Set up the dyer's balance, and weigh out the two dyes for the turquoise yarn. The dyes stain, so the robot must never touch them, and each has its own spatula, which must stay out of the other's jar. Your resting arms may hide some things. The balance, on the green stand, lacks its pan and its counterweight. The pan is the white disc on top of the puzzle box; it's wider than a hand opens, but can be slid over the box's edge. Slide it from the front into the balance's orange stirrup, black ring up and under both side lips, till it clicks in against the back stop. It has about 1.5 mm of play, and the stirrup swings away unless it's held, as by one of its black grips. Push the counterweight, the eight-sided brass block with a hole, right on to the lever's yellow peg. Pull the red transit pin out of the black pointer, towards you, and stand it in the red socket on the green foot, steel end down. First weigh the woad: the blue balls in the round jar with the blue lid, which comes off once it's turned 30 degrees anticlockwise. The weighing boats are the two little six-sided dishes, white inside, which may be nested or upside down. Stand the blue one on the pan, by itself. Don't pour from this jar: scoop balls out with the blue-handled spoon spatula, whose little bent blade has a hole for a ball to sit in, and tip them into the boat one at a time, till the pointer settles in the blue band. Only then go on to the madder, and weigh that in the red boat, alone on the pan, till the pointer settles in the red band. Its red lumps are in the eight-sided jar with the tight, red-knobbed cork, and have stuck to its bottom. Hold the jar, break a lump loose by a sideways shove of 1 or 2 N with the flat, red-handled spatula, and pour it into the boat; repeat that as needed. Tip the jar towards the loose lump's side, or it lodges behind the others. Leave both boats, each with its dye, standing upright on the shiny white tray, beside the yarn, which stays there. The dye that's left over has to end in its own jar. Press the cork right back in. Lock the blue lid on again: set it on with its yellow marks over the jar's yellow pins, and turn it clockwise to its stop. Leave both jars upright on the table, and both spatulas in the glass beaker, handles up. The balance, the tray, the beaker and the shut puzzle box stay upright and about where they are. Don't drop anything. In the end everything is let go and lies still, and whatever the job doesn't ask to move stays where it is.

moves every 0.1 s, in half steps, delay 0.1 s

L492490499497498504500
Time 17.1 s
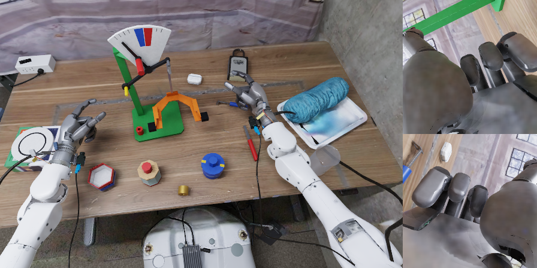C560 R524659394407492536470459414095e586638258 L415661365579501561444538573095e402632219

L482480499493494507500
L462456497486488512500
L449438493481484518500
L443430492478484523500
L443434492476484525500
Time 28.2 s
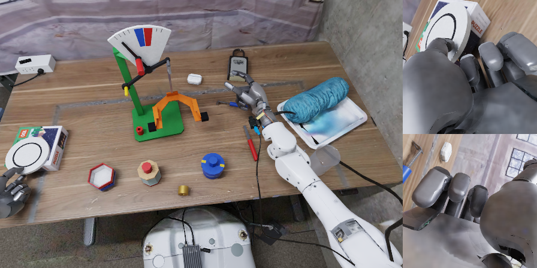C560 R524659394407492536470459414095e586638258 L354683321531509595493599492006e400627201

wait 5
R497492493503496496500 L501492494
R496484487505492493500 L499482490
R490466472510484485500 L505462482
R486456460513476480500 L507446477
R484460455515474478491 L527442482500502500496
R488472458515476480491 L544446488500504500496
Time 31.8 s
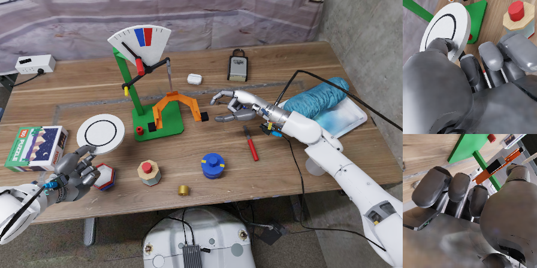C560 R513660363412542480523501403049e599627265 L425652325551512585492599491006e387605192

L560494505500506498496e475466537
L568494508500506500496e468456552
L584494504498510500496
L559498500498506500496
L556496504500506500496
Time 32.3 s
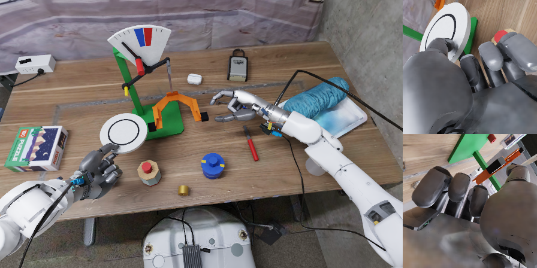C560 R513660363412542480523501403049e599627265 L441651326555512583493599490006e381599203

L566500505500506500496e488490559
L582498506500508498496e492506568
L582500508500510500496
L585502510500510498496
L577502509500508500496
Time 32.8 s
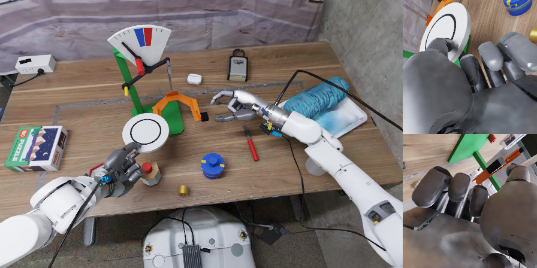C560 R513660363412542480523501403049e599627265 L456652327558513580492599490006e380599217

L574504509500508498496e495476604
L564502507500506500496e495466602
L572502506498508502496e502458626
L580504505498508502496e513446649
L570502504500508502496e515448634
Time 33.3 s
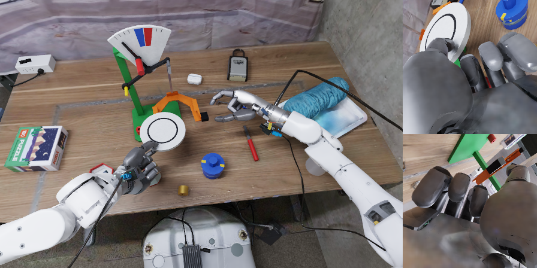C560 R513660363412542480523501403049e599627265 L468654329561511578494599490006e379596234

L566504501499510504496e522448628
L557506500499508506496e526452617
L538506501499508506496e522460586
L515508508501506506496
L498510516
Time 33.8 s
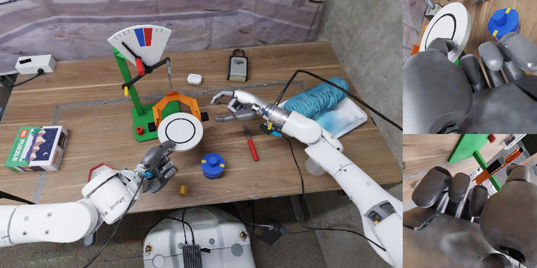C560 R513660363412542480523501403049e599627265 L479655330564513575493599490006e383589254

L498510516
L500510512e505484519
L500508512e507480523
L498506514
L498508514
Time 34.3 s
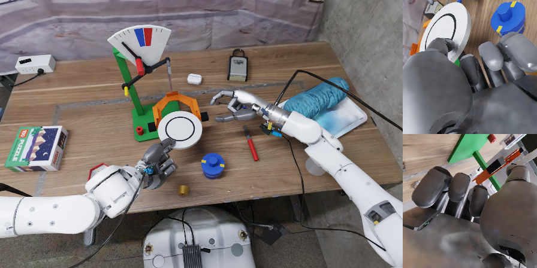C560 R513660363412542480523501403049e599627265 L478657333565513575492599490006e384587258

L501506508
L504502503
Le503488510
L504498499e503488510
hold
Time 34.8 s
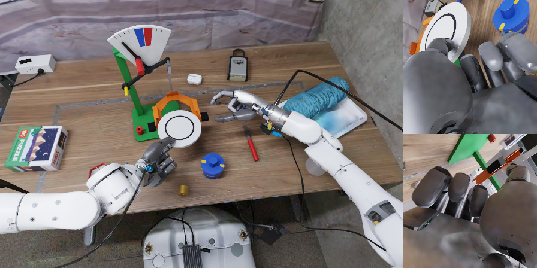C560 R513660363412542480523501403049e599627265 L478659335564513575492599490006e384586259

hold
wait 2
R496502499
R494504499
R484506498502500500500
R478510497
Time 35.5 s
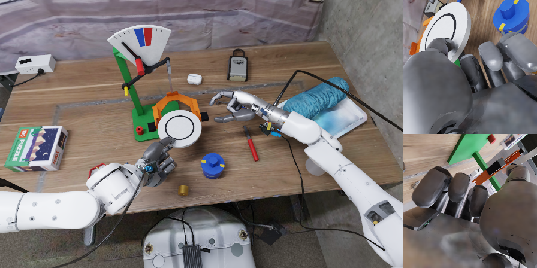C560 R512661363412542480523501403049e599627265 L478658335565513575492599490006e384585260

R474510496
R476510497
R482508499
R484506500
R486506500
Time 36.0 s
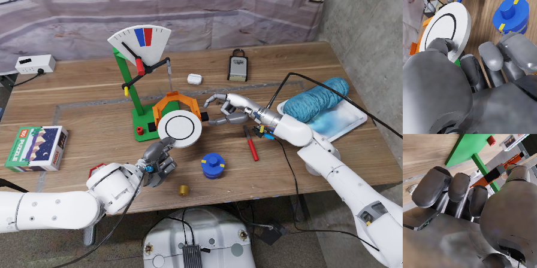C560 R507663362412543480523501403049e597629266 L478658335565513575492599490006e384585260

R486506500502500500500
R488506498
R490504499
R492502499
R494502499500500500460
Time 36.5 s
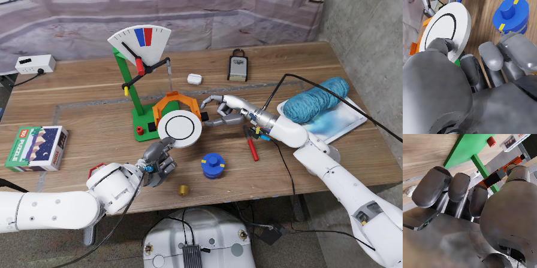C560 R504664362412543480523502403049e595630266 L478658335565513575492599490006e384585260

R496500501500500500460
R498498502500500500478
R498498502500500500478
R498498500500500500478
R498498500
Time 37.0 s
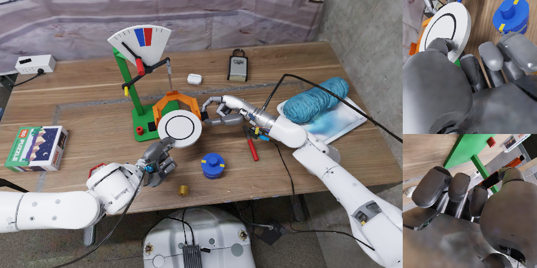C560 R504664362412543480523502403026e595630266 L478658335565513575492599490006e384585260

R498498500
R500500500
hold
L499504504
L499506506498500498496
L496510512
L494514515e504488513
L494514513500498498496e506486515
L494514511
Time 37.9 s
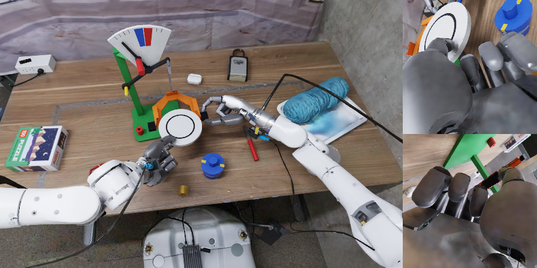C560 R504665362412543480523502403026e595630266 L478660337565512575494599490006e385584261

L492518511498500500496
L493518507
L495512509
L497514510e506492513
L496512512e508490515
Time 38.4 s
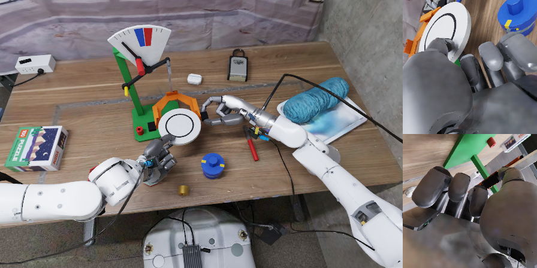C560 R504665362412543480523502403026e595630266 L477663339565512575495599489006e386583263

L492506517502500502496
L491504521
L493506519
L493504519502500500496
L491504521
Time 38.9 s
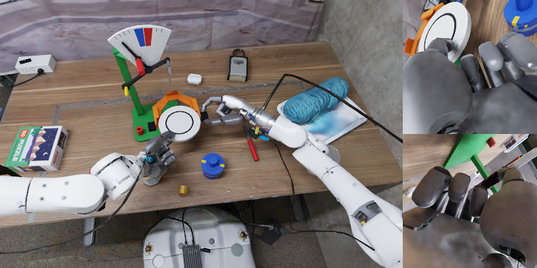C560 R504665362412543480523502403026e595630266 L477664343565511575494599490006e387582265

L491504519502500502496
L493502519
L493502519
L493502521502498500496
L493502523
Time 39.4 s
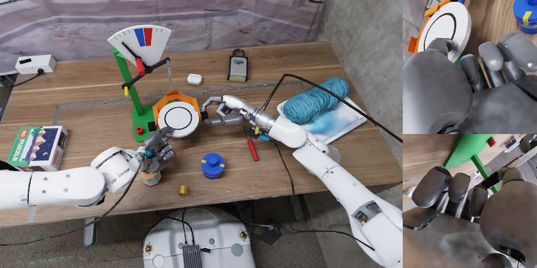C560 R504664362412543480523502403025e595630266 L475664348565511575494599491006e387582266

L493502521e506490511
L493502519502500500496e505490509
L491500521
R496500497 L491500521
R496500497 L491500521
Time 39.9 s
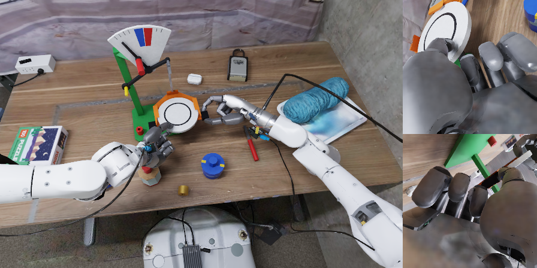C560 R504664362412543481523502403025e595630266 L475664352565510575494600492006e388580268

R496500497 L491500519
R496500497 L491500519
R496500497 L491500519
R496500497 L491500519
L492500517
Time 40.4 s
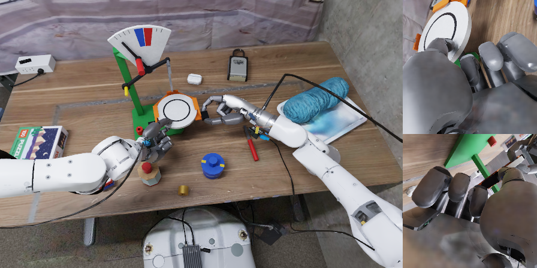C560 R504664362412543480523502403025e595630266 L473664355565510576494600492006e389580269

L493500517
L496502512
L497500510
L495500507
R499500496 L495500507
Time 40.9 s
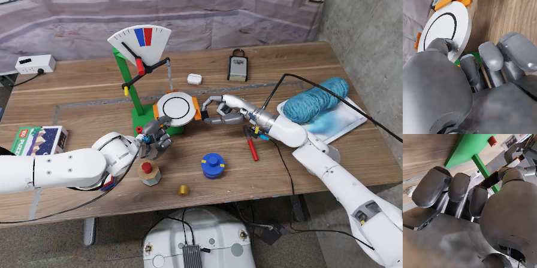C560 R504664363412543480523502403025e595630266 L473664357565510575494600492006e389580269

R499500496 L495500505
R499500496 L495500505
R499500496 L495500505
R499500496 L495500505
R499500496 L495500505
R499500496 L495500505
R499500496 L495500505502500502514
R499500496 L495500505502500502505
R499500496 L495500505
L495500505
L498500502
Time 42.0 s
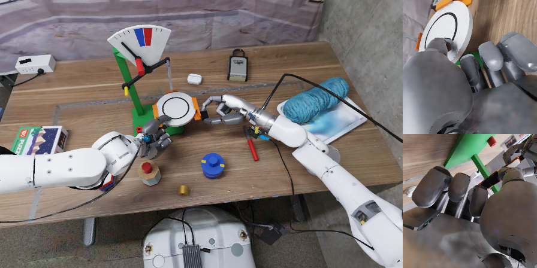C560 R504664362412543480523502403025e595630266 L473664358565510575494600493008e389580269

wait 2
L498500502502500500512
L498500502502500500512
L496502499500500500506
L496506497
L496506497
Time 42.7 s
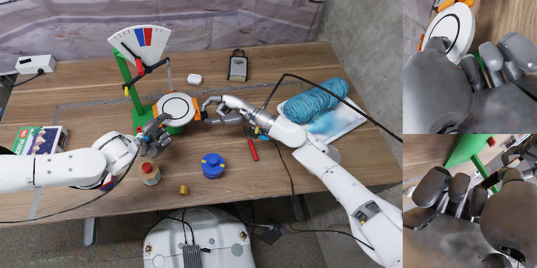C560 R504664362412543480523502403025e595630266 L473663359565509575494600494016e389580269

L498506498
L499506494498500500512
L499506492498500500512
L504506472498500500509
L509508455
R500500500500500500514 L513512437
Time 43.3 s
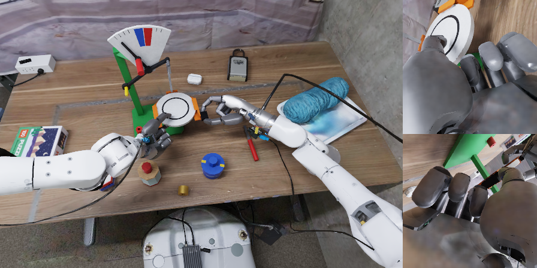C560 R503664362412543480523502403025e595630266 L473663357565508576494600495028e389580269

R500500500500500500509 L514514427
R504498501500500500524 L519498426502500498500
R511498506498502500516 L520482430508502497500
R523494509498502500510 L519462450513504496500
R533488513 L517452468515504496500
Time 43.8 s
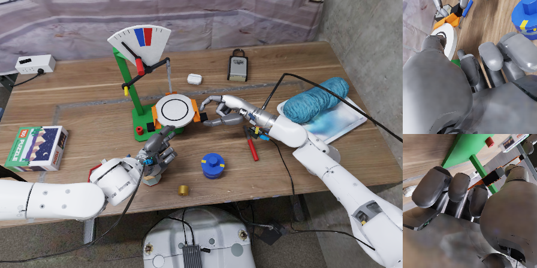C560 R504663361412543479524502403044e595629266 L478658343566502575495600501029e387582265

R540486516 L515440480519506497500
R530492514 L508464487512504498500
R527494512 L506464489512502498500
R527490512 L512446488519504497500
R534488515 L516436484521506495500
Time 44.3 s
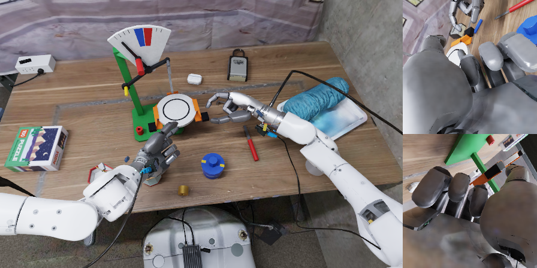C560 R510661362412543479524502403045e598628266 L481644340569488572498598518029e385581263

R526492514 L508464489511502495500
R515496510 L507464491510502497500
R507500507 L512446490519504497500
R505500507 L514436488523506495500e492506485
R505500507 L508464489512504498500e494506487
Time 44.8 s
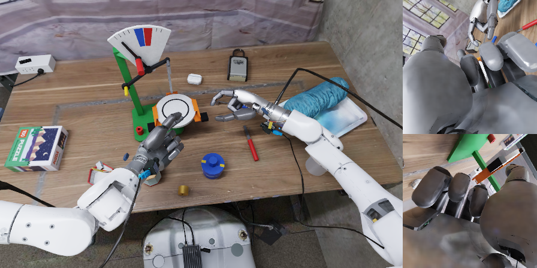C560 R513660363412543479524502403045e599627266 L485629338571474565503594535029e384581261

R505500507 L507466491510502497500
R505500507 L514448490517504496500
R505500507 L516438488521506495500
R505500507 L509464491513504496500
R503500505 L509460493513502496500
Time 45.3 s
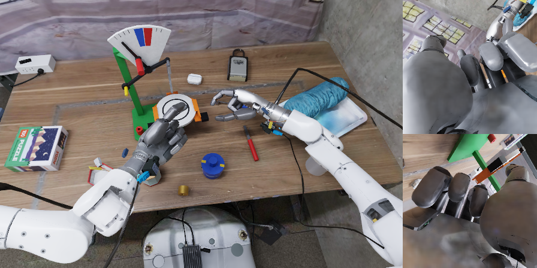C560 R513660364412543479524502403045e599627267 L488616336573462557508587548029e384582260

L511444492519504497500
L518436488521506495500
L511458494514504498500e499508494
L511456494515504496500e499510494
L511446492519504495500
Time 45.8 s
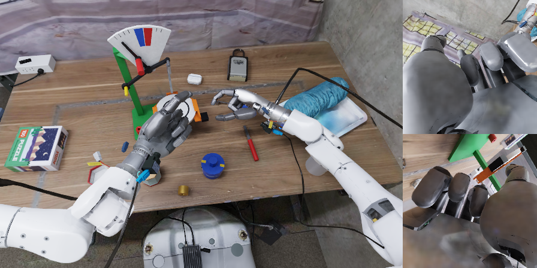C560 R513660364412543480523502403045e599627267 L492602334573451547513578561029e384582260

L516434490523504495500
L511460495512502498500
L510460497512504498500
L513444494519504497500
L517426492525506495500e503508505
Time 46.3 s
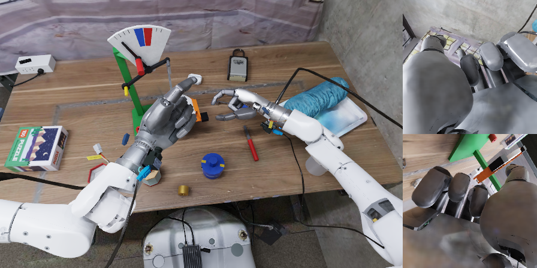C560 R513660364412543480523502403045e599627267 L495589332573442536518567572029e385582261

L510456497515504496500e502512498
L508456497515502496500
L513446494519504497500
L517432492523506495500
L510454497517504496500
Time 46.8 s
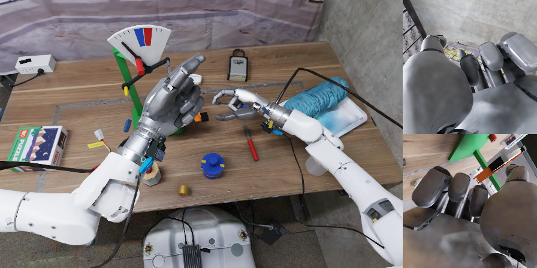C560 R513660364412543480523502403045e599627267 L498574330572434523524553581029e386582263

L511452495517502496500e507506509
L515442494521504497500e508506511
L517430492525506495500
L510458497514502498500
L511458492518502499500
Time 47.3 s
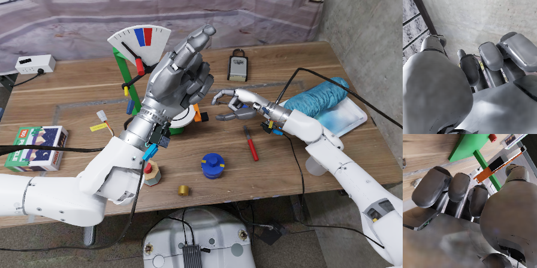C560 R513660364412543480523502403045e599627267 L502560328570429508529537588029e388582267

L517446482527506498500
L514450486525506497500
L511460479527504498500e510512512
L515460468533504499500e512520512
L514474460536504499500
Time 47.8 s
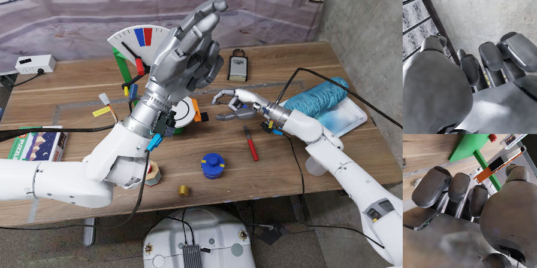C560 R513660364412543480523502403045e599627267 L505548323568428488533516593029e391582271

L512488455536502501500
L509510453536502503505
L508520447536500505505
L506530444536500505505e504544488
L504532444536500505500e504546484
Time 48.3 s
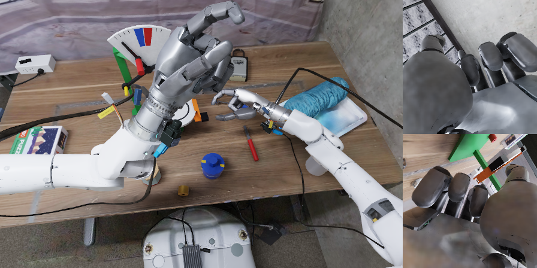C560 R513660364412543480523502403045e599627267 L508546308569438462537484592033e394587272

L504534446536500505500
L504530446536498505500
L504528442536500505505
L504526442536500503500
L504528442536500505500e504530488
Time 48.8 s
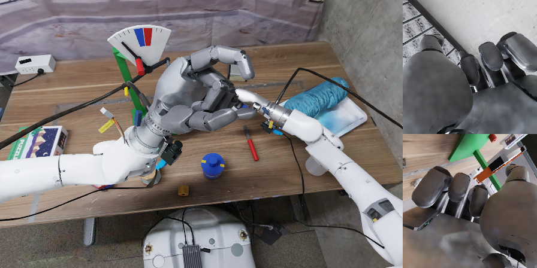C560 R513660364412543480523502403045e599627267 L510553290571459443539455580037e395594270

L504526442536500505500e502528486
L504526442536500503500
L504524442536500503500
L505522440538500503505
L505522438538500505505
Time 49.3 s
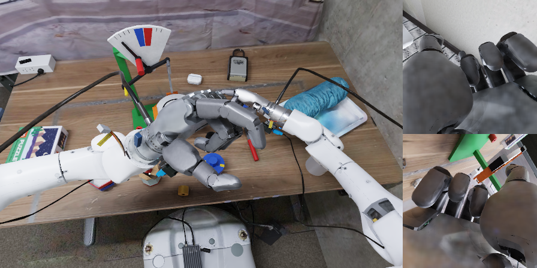C560 R513660364412543480523502403045e599627267 L512559273571484431543433560039e395598269

L505520438538500505505
L505522436538500505500
L505520436538500503500e495508489
L505518438534502503500e495508489
L501510462522500501500
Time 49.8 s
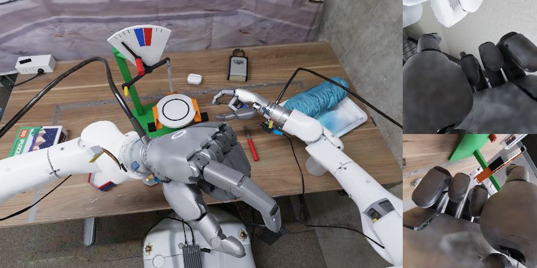C560 R513660364412543480523502403045e599627267 L513566256570511430547419534044e394598267

L502512470518500503500
L502518470520498505500
L503516468520500503500
L501508480516500502500
L500510488512500504505
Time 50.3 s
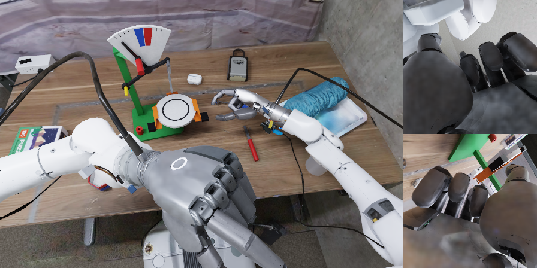C560 R513660364412543480523502403045e599627267 L514569248569525433549415519044e393597266

L499514492512498504505
L499516492512498504500
L499514494510498503500
L499512494510498503500
L501512494510498503500
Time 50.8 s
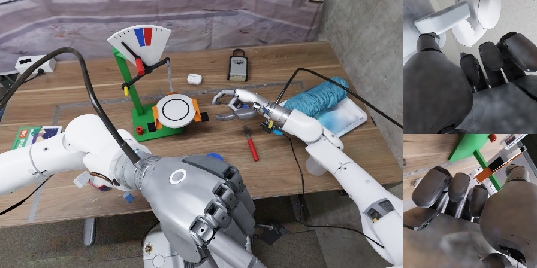C560 R513660364412543480523502403045e599627267 L513573246569534436552415511048e392595266

L501510496508500503500
L500506498
hold
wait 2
L495528503513496506500
L489552505525494512500
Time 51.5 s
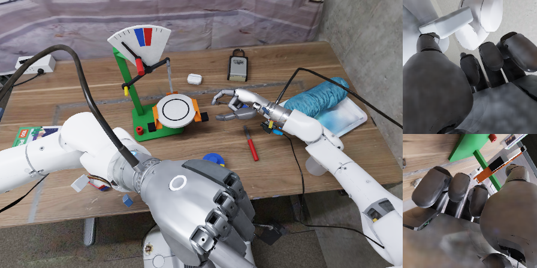C560 R513660364412543480523502403045e599627267 L513575245568539438554416506048e391594265

L484560516526492516500
L482560524524492516500
L488546525516492512500
L488544531512492512500
L485554536514492514500
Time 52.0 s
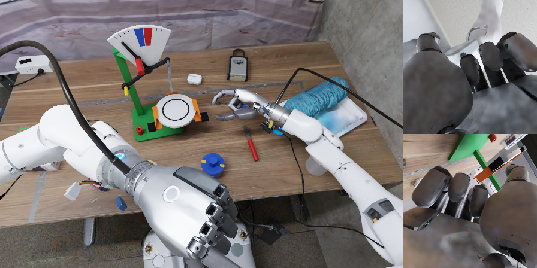C560 R513660364412543480523502403045e599627267 L510589248566558451563423494048e387591262

L482558540516490514500
L482556538516490512500
L482558538516490514500
L484556538514490514500
L482558538514490514500
